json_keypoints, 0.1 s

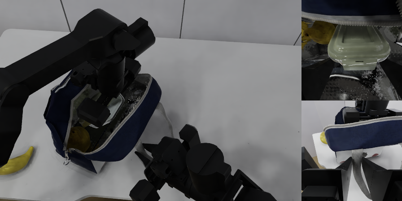R 210 -17 134, 55 76 -34, 81 -58 2, 16. L 340 70 117, 6 12 -99, 92 -40 1, 84. Camera -32 -49 673, 57 3 -82, 6 -100 0
{"right": {"points": [144.3, -108.8, 174.8, 195.8, -7.2, 133.2, 224.7, -27.8, 133.8]}, "left": {"points": [333.5, 55.3, 236.2, 388.1, 49.1, 117.5, 292.6, 90.3, 117.0]}}

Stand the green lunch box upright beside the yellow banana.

{"right": {"points": [145.0, -110.3, 173.6, 201.9, -13.0, 131.3, 218.3, -24.4, 131.7]}, "left": {"points": [334.8, 56.1, 233.3, 370.4, 59.1, 114.5, 312.5, 84.0, 114.5]}}
